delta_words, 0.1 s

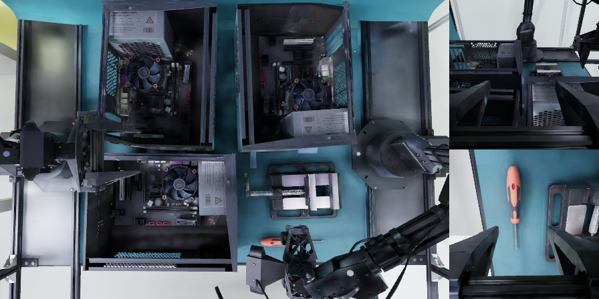R 167 690 -216, 1 100 0, 0 0 100, 55. L -166 540 21, 100 3 2, 2 0 -100, 70. Camera 830, 2 100 5, 100 -2 0

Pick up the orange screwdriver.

R right 2 down 1 near 2 tipleft 1 close 1 L right 0
